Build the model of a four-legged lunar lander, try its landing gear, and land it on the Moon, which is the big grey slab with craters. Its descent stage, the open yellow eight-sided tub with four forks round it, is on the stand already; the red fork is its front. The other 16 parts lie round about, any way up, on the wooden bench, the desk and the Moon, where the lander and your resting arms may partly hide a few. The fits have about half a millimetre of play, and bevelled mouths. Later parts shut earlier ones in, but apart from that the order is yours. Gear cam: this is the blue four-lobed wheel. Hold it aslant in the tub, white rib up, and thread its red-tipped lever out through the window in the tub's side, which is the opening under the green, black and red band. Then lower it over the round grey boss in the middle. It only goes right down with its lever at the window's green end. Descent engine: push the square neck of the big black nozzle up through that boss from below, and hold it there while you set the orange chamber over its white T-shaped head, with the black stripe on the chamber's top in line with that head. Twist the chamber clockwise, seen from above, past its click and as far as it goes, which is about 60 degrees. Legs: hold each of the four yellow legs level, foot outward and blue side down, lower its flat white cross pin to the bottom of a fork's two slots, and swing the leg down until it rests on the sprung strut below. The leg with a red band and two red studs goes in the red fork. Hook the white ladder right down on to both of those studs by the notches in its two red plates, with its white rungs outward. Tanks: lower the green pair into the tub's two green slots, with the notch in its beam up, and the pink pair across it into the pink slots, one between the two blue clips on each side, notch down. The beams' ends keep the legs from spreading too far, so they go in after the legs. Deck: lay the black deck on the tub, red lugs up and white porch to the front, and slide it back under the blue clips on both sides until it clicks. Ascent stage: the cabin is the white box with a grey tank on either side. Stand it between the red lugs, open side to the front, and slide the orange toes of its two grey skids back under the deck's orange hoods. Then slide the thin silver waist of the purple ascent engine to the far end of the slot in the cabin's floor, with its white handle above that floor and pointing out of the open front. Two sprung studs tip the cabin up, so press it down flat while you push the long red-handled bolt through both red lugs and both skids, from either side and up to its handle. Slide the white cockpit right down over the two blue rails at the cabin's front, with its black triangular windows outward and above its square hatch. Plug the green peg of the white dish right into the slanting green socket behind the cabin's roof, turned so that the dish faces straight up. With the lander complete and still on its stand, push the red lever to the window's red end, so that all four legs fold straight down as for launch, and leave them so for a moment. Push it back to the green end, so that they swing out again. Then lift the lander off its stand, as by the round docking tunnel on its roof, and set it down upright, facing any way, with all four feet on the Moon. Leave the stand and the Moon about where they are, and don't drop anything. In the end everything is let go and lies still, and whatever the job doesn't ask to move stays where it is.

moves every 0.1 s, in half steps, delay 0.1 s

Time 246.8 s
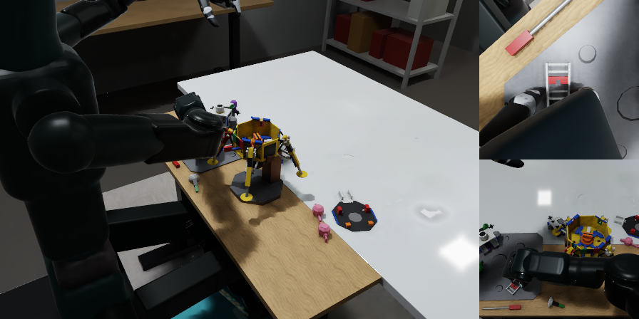C536 R468681510487599503514499599031e480615435 L495573499533564431592461508052e407575543

L490550467472508500500
L487546461464510495500
R500474500 L481554462460508497500
R500448500 L478554466458506499500
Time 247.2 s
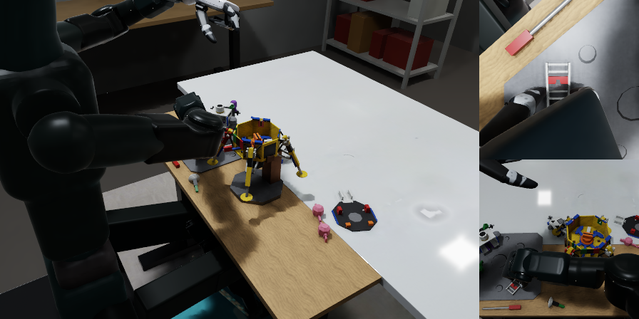C536 R468681509487599502514500599031e481615434 L494581492531547417591460511052e405589543

R505432486505502510490 L478544476460504497500
R518428471511504519490 L477536482462502497500e473592480
R529450466507506517490 L481526489472500498500e479572480
R533456458507508519490 L480522493472498498500
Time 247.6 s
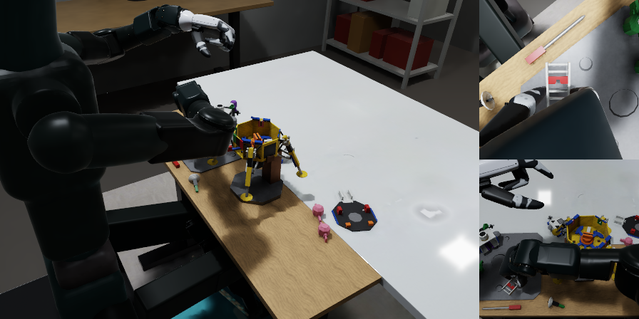C536 R466669507478597506513497599031e487612430 L490588488530525408590461519052e400604540

R522450451508508527490 L478518496468496496500
R521458457506508523490 L480518497472498498500
R523458458504508522490 L478520500472496498500
R509448455506508529490 L475514506468494496500
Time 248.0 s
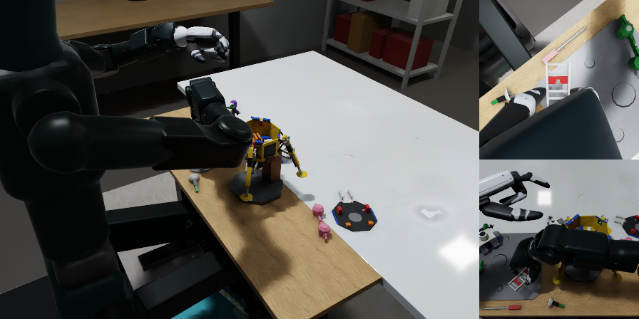C536 R467659500463592511517495598031e496612420 L487590487533506406588462528053e395615537

R511454463506506523490 L475514506474494498500e468564468
R513454465504508522490 L475520512474492498500e465566461
R505444464506508529490 L473516516468490496500
R506450472506506523490 L477518514474492498500
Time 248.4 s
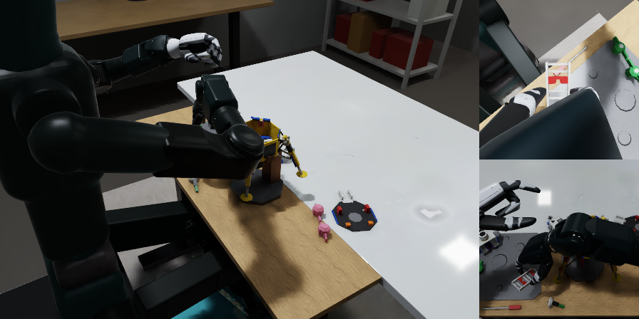C536 R466648493447583517520494598031e501612412 L482591489538488408585465540053e388625532

R506452474506506523490e523492460 L473518518474490498500
R500440476508508529490e521490461 L468512526470486496500
R507444482509508521490 L472514522474488498500e461552453
R509444487509508521490 L468520524474488500500e460554445
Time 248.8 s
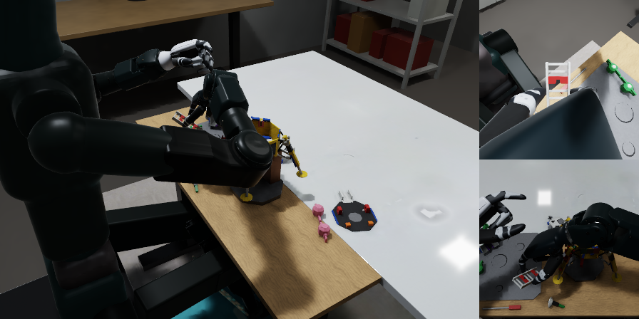C536 R465637488433571522524493597031e505612405 L477593494544471415580471552053e380634526

R499436488510508527490 L464518529472484498500
R501444492508508523490 L468518528476486498500
R502446496508508523490 L466520532476484498500
R500434498510508527490e507494482 L459518537474482498500e453542436
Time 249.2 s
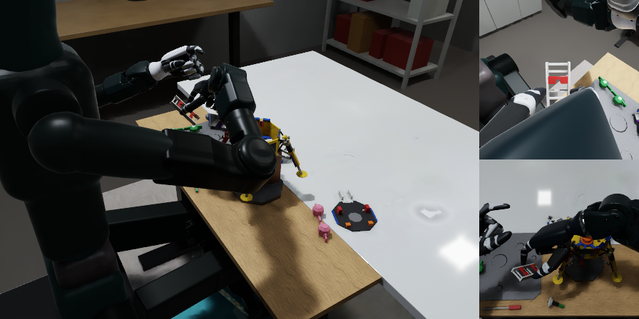C536 R464625487423558528529493595031e506612401 L471596499552457426574479564053e372642517

R502444500508506523490e509492485 L462518529476484498500e461540435
R508444503509508521490 L459522533476482498500
R507430509512510525490 L451524539474480500500
R507442509510510521490 L457520535478482500500
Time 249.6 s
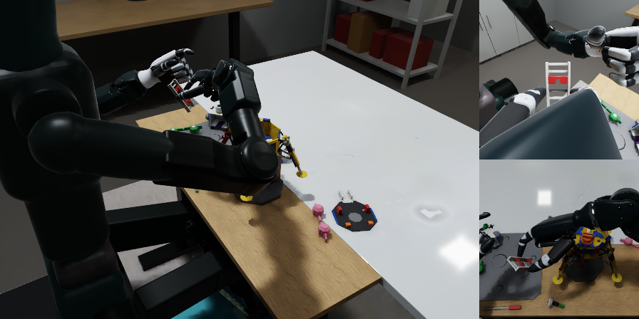C536 R464613487416541535535492593031e507612399 L464599506559446440565488575053e364648507

R505444510510510523490 L470512520484486501500e480524444
R503434512512510529490 L481504513488488499500e494524447
R503446512510508523490e504494498 L487500507490492497500
R503450518510508523490e504490502 L494502502496496500500
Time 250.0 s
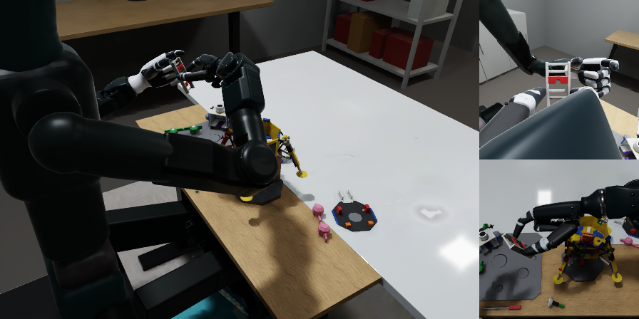C536 R464600489412521543543492590031e507613399 L458600510564439452557496582053e359651498

R512440525510510525490
R517448519509510519490
R508456529509510521490 Le509508485
R503456536510510527490 Le509510483
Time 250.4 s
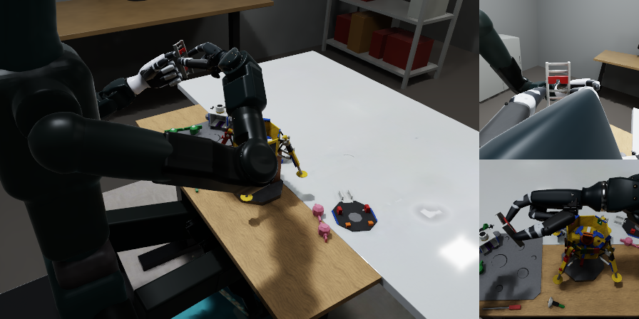C536 R467591492413508549549493587031e506613400 L458600511564439453557497582053e359652497

R501464534510508523490e499494512
R490488531505506516490e501488508
R492498529503506508490
R496492526506504506490
